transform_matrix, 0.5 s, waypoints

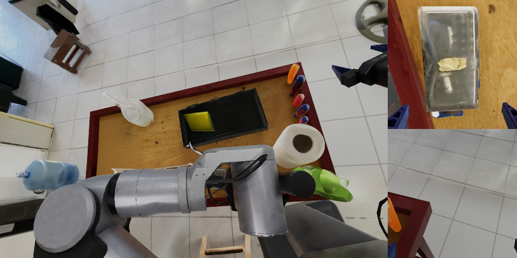R 444 -229 164, 82 10 -57, 13 -99 1, 103. L 225 183 122, 11 22 -97, 92 -38 2, 82. Camera 208 138 703, 33 20 -92, -25 -92 -29
right matrix: 0.562 0.126 0.817 0.444 0.082 -0.992 0.097 -0.229 0.823 0.012 -0.568 0.164; gripper: 0.103
left matrix: 0.367 0.924 0.108 0.225 0.898 -0.382 0.218 0.183 0.243 0.017 -0.970 0.122; gripper: 0.082

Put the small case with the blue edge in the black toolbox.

left matrix: 0.364 0.926 0.097 0.232 0.899 -0.377 0.223 0.210 0.243 0.006 -0.970 0.027; gripper: 0.083
